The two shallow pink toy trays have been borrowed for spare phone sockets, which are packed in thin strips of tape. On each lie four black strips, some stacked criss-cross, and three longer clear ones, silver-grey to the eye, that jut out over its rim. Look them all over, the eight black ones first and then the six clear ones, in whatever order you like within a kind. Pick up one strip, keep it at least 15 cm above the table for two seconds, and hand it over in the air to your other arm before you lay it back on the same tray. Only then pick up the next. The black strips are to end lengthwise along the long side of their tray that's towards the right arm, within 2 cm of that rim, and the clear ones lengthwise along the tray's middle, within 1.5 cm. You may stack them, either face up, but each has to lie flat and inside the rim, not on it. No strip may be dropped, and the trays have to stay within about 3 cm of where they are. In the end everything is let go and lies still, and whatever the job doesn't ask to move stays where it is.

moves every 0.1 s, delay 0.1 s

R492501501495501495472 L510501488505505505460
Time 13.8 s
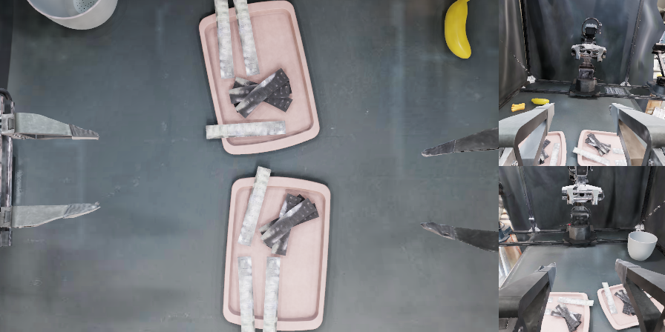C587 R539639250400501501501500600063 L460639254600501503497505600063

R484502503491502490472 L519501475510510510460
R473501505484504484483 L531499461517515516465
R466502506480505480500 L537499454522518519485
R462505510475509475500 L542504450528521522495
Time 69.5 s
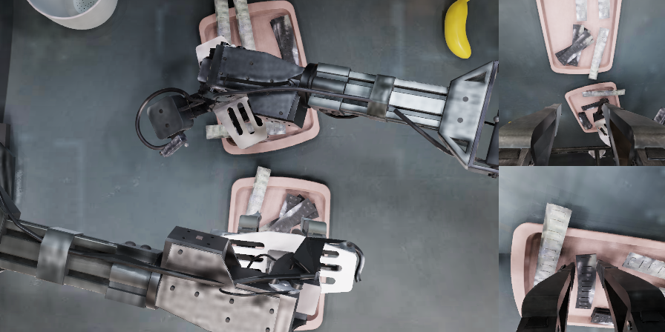C587 R491712283502600499461501592021 L505670241504596527599499489046

R500489500
R500479499500503501500
R500469498500506501500
R502461496501516502500
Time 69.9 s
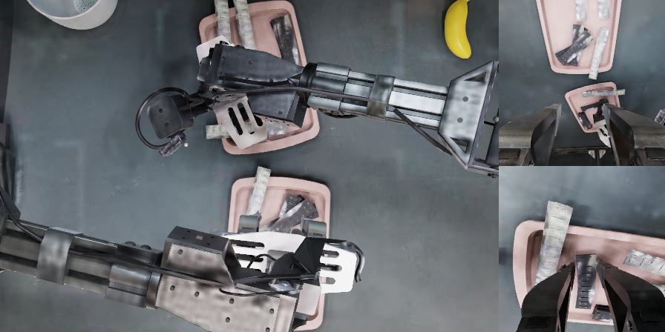C587 R492710283504600499464503593021 L505670241504596527599499489046

R503457495501525502500
R506458491501535502500
R509460488501540502500
R512459485501547502500
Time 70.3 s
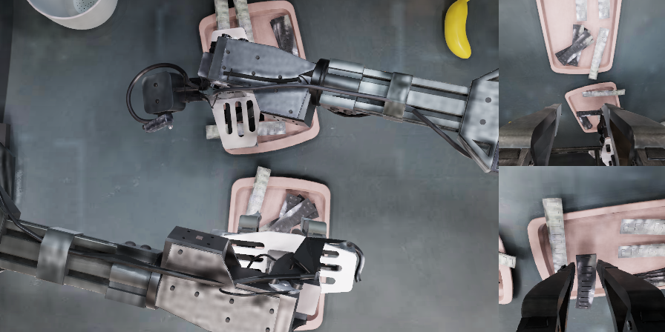C587 R494698281503600499505501600021 L505670241504596527599499489046

R514459484501551501500
R516459483501553501500
R517459484501554501500
R517460483501553501500
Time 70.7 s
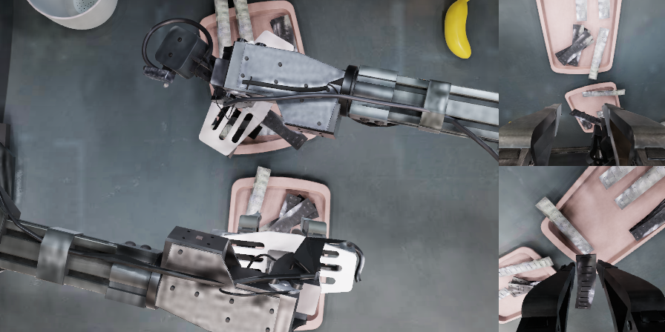C587 R499687275502600499568500574021 L505670241504596527599499489046

R517461484501551500500
R516466486501546500500
R515469488501541500500
R512475490501532500500
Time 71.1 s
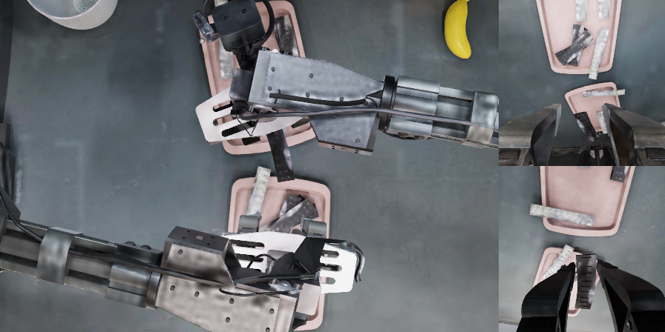C587 R503676270501600499598499520021 L505670241504596527599499489046

R511479492501525500500 L500501501
R508487495501514500500 L501503502
R506491497501507500500 L500504502
R505495499 L500506508
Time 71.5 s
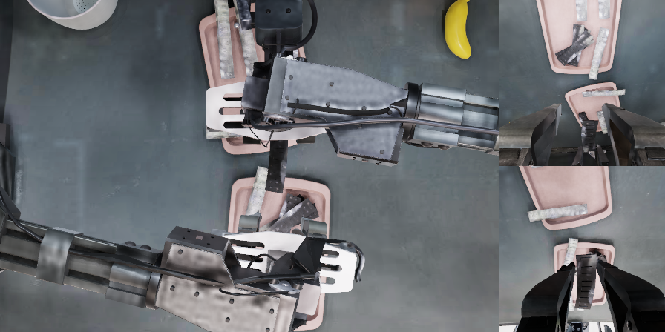C587 R505671268501600499600499498021 L505671241504596527599499489046

R505496500 L499506513
R504496500 L500504519
R504497500 L500500522
R503498500 L500497523
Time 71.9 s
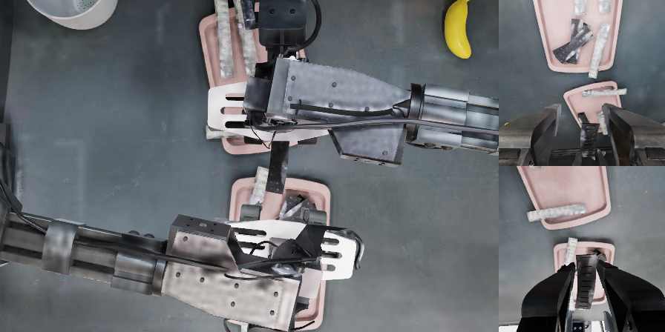C587 R505671268501600499600499497021 L505673245503596527599500489046

R502498501 L499495522
L499496520
L499496517
L499496511
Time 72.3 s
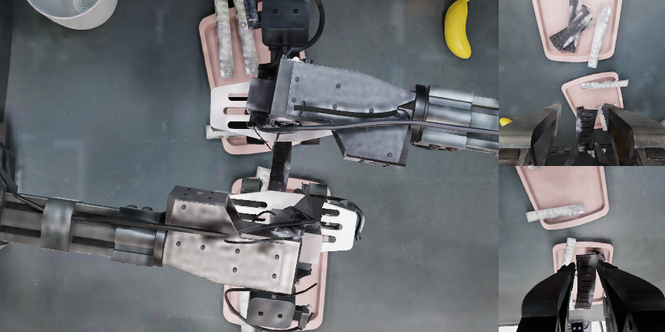C587 R506670268501600500600499497021 L505673252503596527599500489046

L499496507
L498497503
L498496502
L499496501
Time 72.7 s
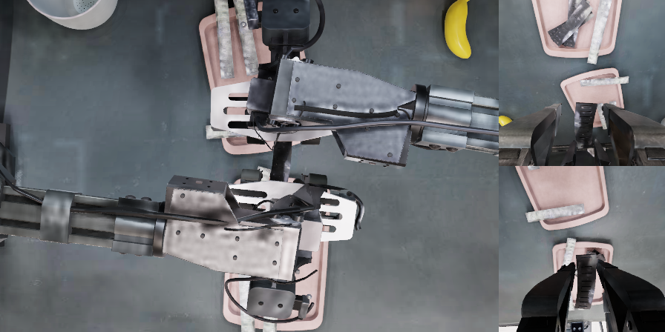C587 R506670268501600500600499497021 L505673253503596527599500489046

L499496501
L499497501
L500498501
hold
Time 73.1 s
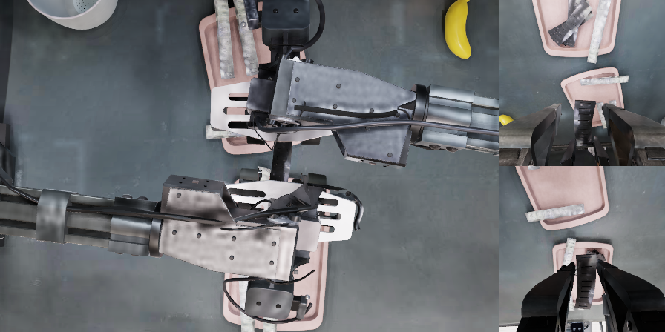C587 R506670268501600500600499497021 L505672254503596527599500489046

hold
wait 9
L500500500499501500468
L500500500499500500468
L500500501500500500481
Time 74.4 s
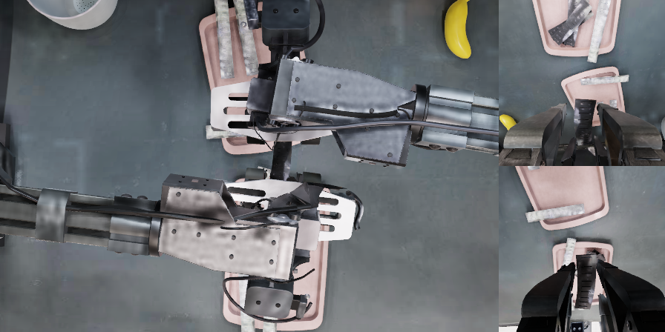C587 R506670268501600500600499497021 L505672254503596527599500489020

hold
hold
hold
L500500500500500500506
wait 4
R499499499500500501522
R499500500500500500522
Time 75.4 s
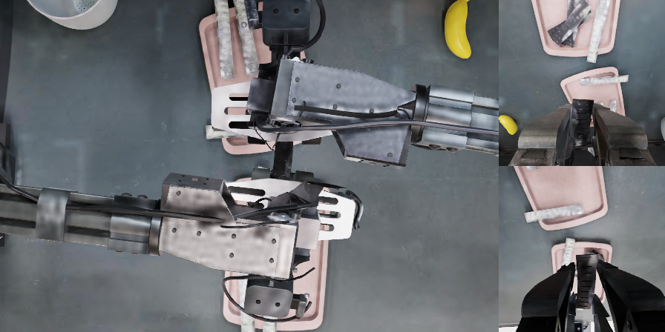C587 R506670268501600500600499497028 L505672254503596527599500489019

R501500500500500500514
hold
hold
hold
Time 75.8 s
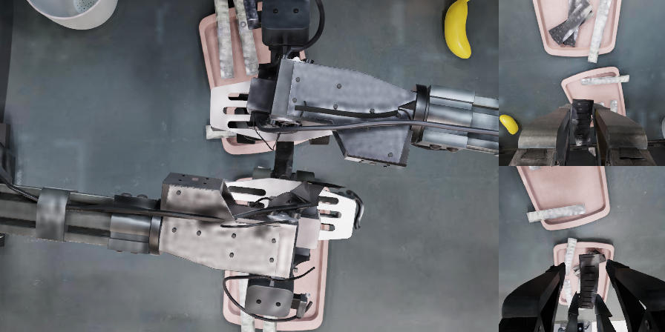C587 R506670268500600500600500497042 L505673254503596527599500489019

hold
L499501499
R500499500
R500495510 L499505499
R501493521 L500509499
R501500543500505500500 L501517509500498500500
R502509561500510500500 L502523520500496500500
R506528575500520500500 L504530540500492500500
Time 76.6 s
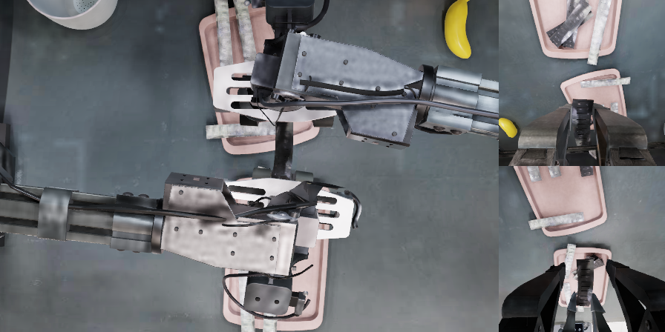C587 R507669278500600500600499493042 L505677256504596526599499489019

R508542580500528500500 L505535554500489500500
R510546574499529500492 L505542565500487500500
R511547566499527499492 L505546569500487500500
R507532545499517499495 L505545566500488500500
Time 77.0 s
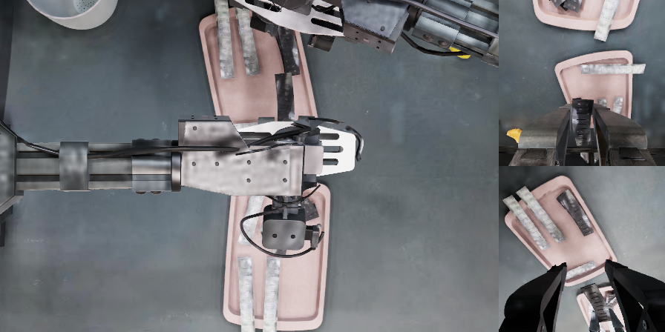C587 R510681304499600500592501461035 L507687276502596526600497502019

R504521528499509498500 L505544563500488501500
R500510514499503499500 L505538551500491500500
R497505506 L506531541500493499500
R498504504 L505525524500496499500
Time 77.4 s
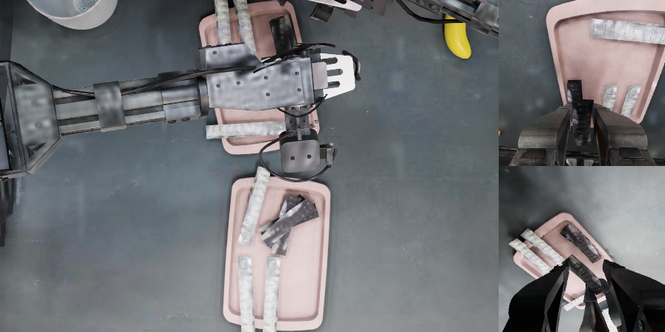C587 R512686310500600500589500454035 L508700296499596526599497515019

R498504503 L504520511
R499504503 L504517503
R499504503 L503517500
R499502502 L501516500
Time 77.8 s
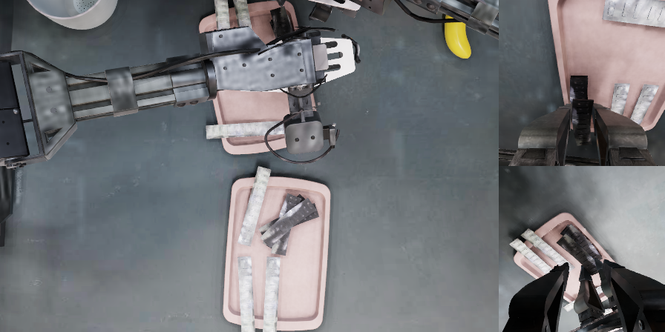C587 R511686311500600499589499454035 L509704299499596526599496516019

R499501502 L500514500
L498513499
L498511500
L498509499
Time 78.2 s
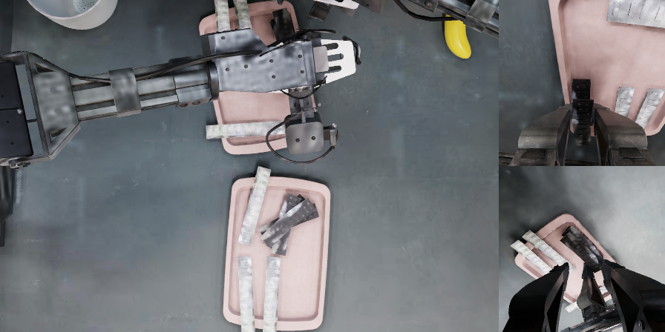C587 R511687311500600499589499454035 L509705299500596526599496515019

L498508499
L498508499
L499508500
L499507500
L499504500
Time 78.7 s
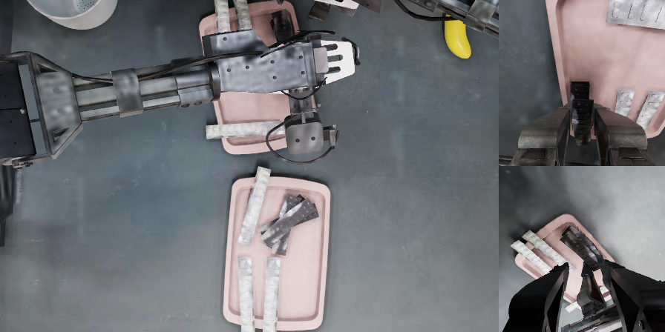C587 R511687311500600499589499454035 L509707299499596526599497516019

hold
hold
hold
L500501500500500501514
L500501500500500501509
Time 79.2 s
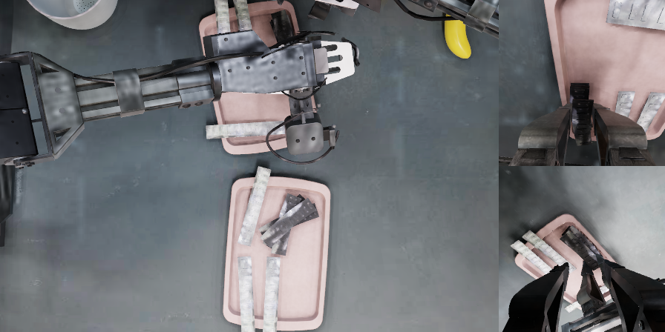C587 R511687311500600499589499454035 L509708299499596526599497516023

hold
L502497500
L502497500
L502497500
